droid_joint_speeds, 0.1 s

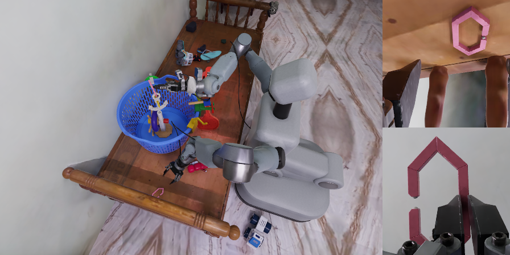R joints -134 -53 112 112 119 30 36, 615 71 466, 85 49 18, 51 -72 -47, 6. L joints 95 58 -40 -121 -15 38 42, 464 391 93, 41 49 -77, -85 51 -13, 59. Camera 241 638 1180, 16 -49 -86, -95 -31 0

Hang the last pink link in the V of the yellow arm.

[0.00, 0.00, 0.00, 0.00, 0.00, 0.00, 0.00, 1.00, 0.17, 0.33, 0.11, 0.01, -0.30, 0.13, -0.35, 0.41]
